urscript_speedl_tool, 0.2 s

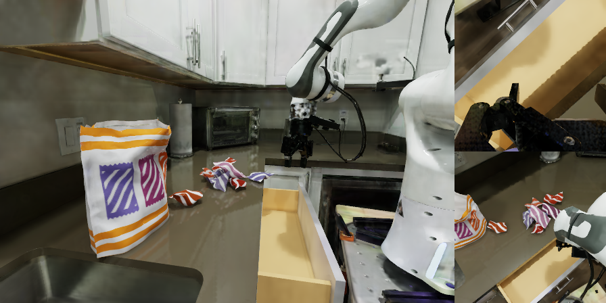R 240 216 744, -11 98 -16, -78 -19 -60, 88. Camera 308, 0 21 98, 100 -1 0

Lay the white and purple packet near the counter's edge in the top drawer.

speedl(in_tool([-0.063, -0.003, -0.020, 0.07, 0.03, -0.70]), a=5)
rq_move(0)
